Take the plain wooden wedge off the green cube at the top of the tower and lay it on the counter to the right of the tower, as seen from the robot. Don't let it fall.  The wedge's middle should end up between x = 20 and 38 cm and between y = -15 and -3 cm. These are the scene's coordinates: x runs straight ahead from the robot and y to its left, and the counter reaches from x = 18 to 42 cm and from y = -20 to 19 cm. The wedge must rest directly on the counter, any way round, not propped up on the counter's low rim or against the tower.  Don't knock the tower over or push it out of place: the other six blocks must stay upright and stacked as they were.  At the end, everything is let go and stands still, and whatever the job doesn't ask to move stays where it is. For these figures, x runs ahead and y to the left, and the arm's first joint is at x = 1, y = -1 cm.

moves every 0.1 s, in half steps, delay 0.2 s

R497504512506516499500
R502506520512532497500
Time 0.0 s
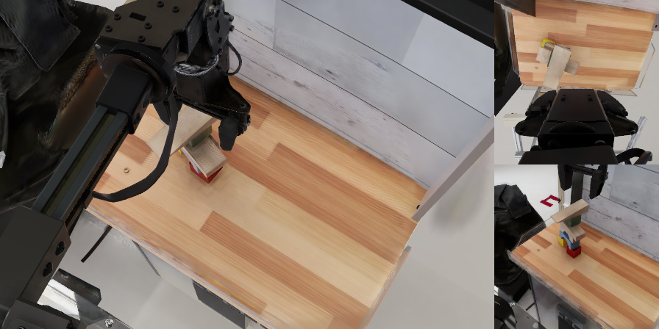C571 R487650311500599484411508545056

R499516530514534497500
R497520532510530497500
R497524528506524501500
R498514516502512500500
R501514506502512500500
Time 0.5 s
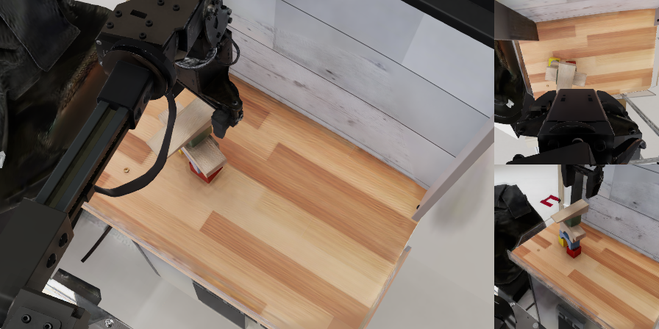C571 R487652317500600493423504564056

R503516506504514498500
R504518504502514498500
R504518500502512500500
R502516502502512500500
R504516502500512500500
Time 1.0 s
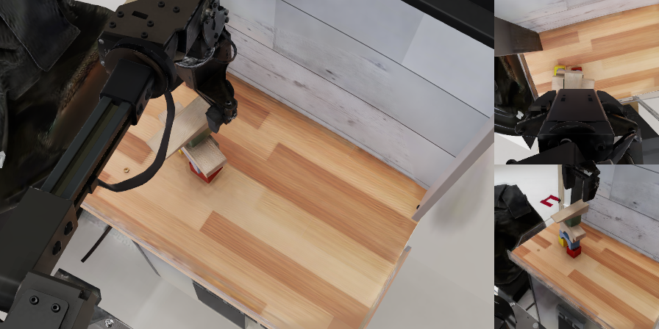C571 R486656320500600498430501571056

R504514502502512500500
R502512500500510500500
R502508496
R504504496
R504502496
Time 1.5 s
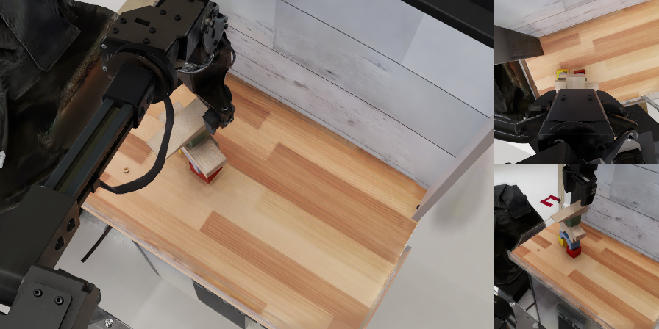C571 R486659322500600501435499576056

R506502499
R504502496
R504500496
R504500496
R504500498
hold
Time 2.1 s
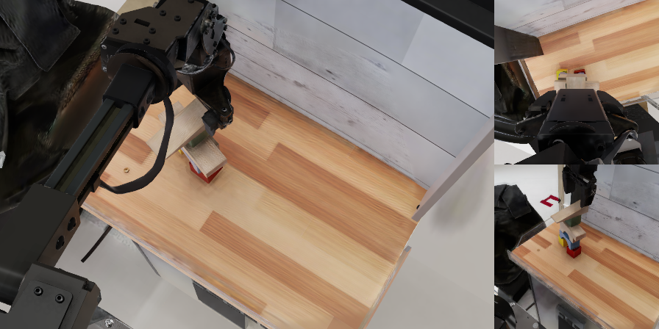C571 R486660321500600501436499577056

R500512498
R498522498
R496526498
R498514498
R498512500
R498514500
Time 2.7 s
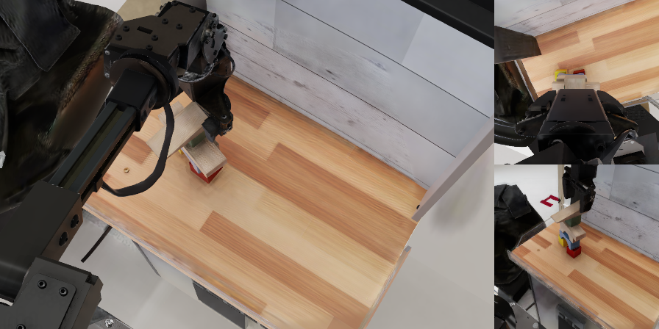C571 R486663321500600500437499577056

R500516498
R500516500500498500500
R498516502
R498512500
R498506500500498500460
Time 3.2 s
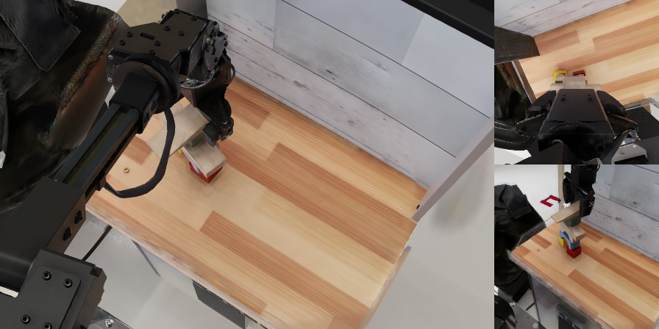C571 R486666321500600501437499577056

R498502502500498500460
R498500502500498500460
R500500500500498500472
R498502502500498500472
R498500502500500500472
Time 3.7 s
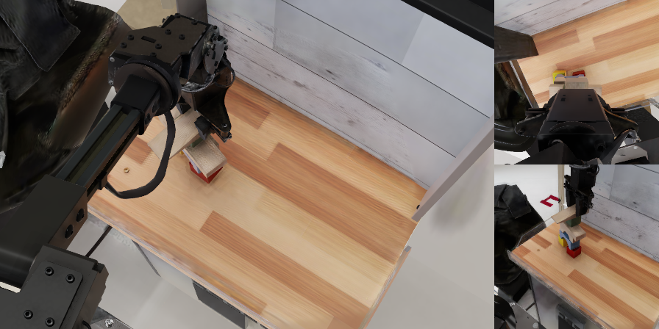C571 R486667321500600500437499577028

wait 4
R502486502506500499490
R504470504511500495490
R517454492508500497490
R532444477
R554468467
R568490465502504500490
R572504459500506500490
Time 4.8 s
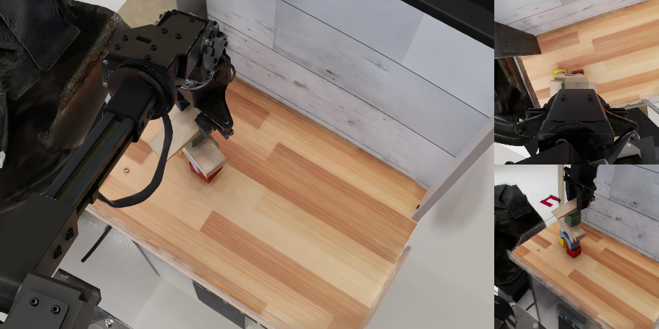C571 R487662319501600503434498575028

R551502471500506500490
R545514472500506500490
R549530469
R558540462
R541528472498506502490
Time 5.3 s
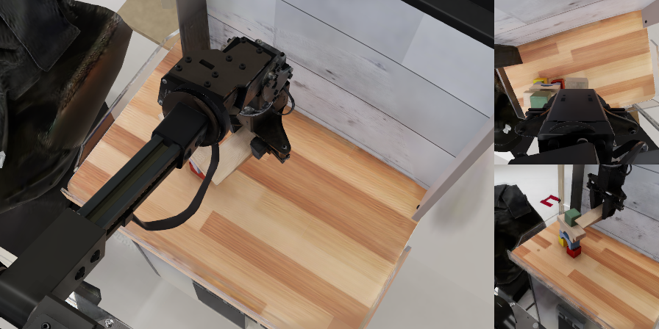C571 R499662313502600504433498575028

R533536475498506504490
R536550480
R539562472
R526542477498506502490
R518544482
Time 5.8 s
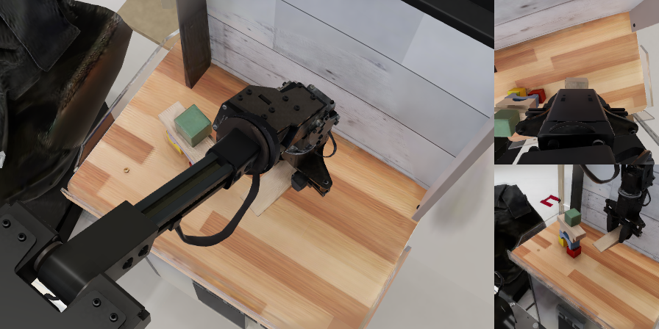C571 R511673307502600503434499575028

R518560486
R516570483498502504490
R514550485
R507540489
R505538494
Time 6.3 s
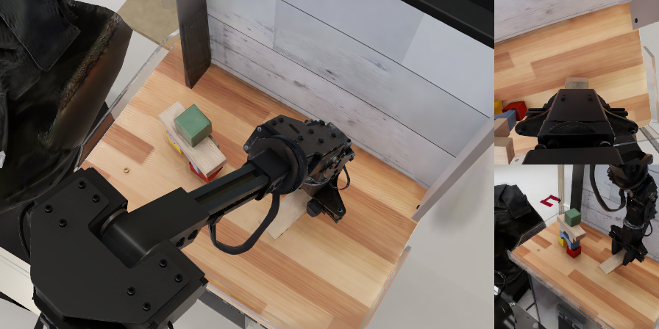C571 R515686305501600502434499575028

R503536494
R503530492498502502490
R503524492
R503518494
R504514496
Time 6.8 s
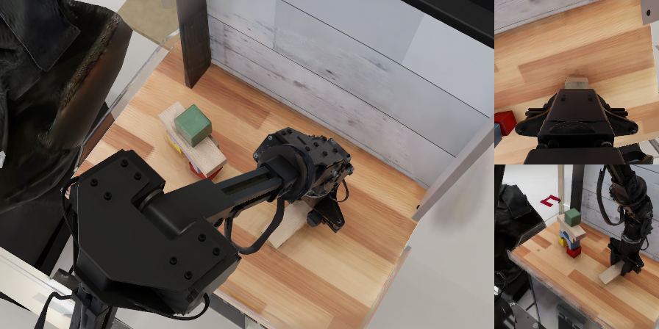C571 R516696304500600501435500576028

R505514494
R505514494
R503514494
R504508496
R504502496
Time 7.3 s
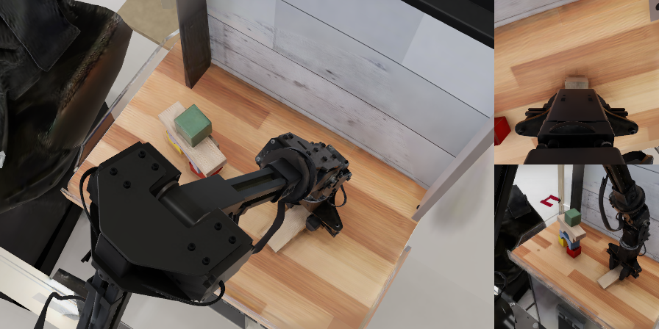C571 R516700304500600500435500576028

R504500496
R502500496
R502502496
R503502494
R502500496
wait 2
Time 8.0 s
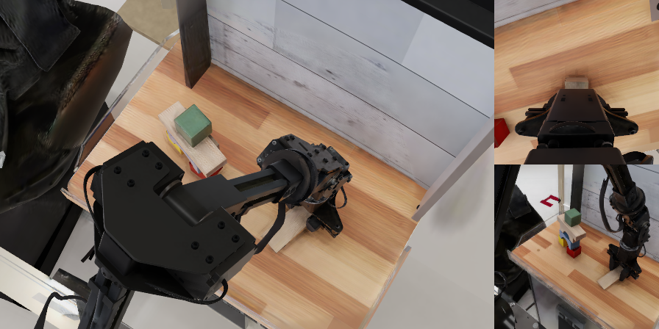C571 R516701304500600501435500576028

hold
R500500498498500500528
R500500498498500500528
R500500500500500500523
R500498502500500500505
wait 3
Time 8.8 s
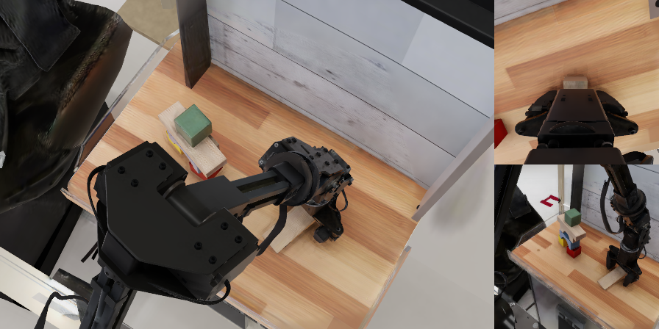C571 R516701303500600501435500576055

R502472502
R500450500
R502420504
R504402504
R506434505
R507474507
R504494502
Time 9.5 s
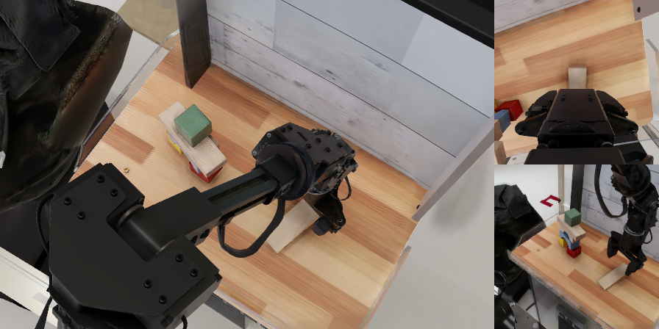C571 R515687303498600500435499576055

R504498500
hold
R502496498
R502498500
hold
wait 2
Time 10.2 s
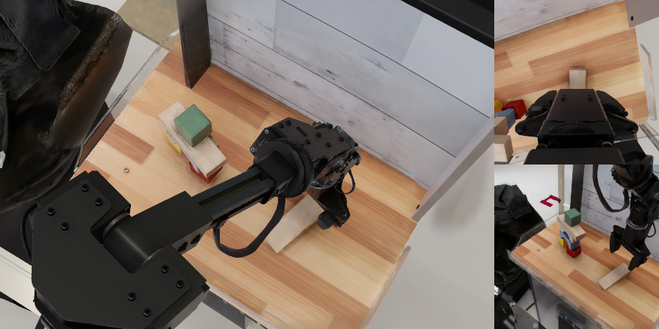C571 R516685304500600501435499576055

hold
hold
hold
hold
hold
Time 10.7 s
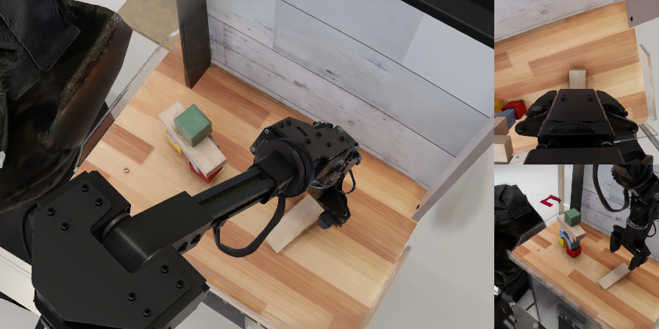C571 R516685304500600501435499576055

hold
hold
hold
hold
hold
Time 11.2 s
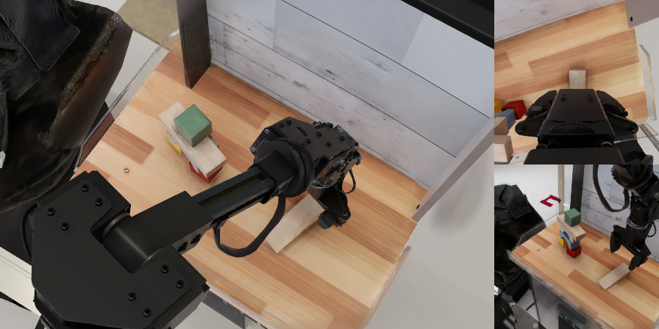C571 R516685304500600501435499576055

done
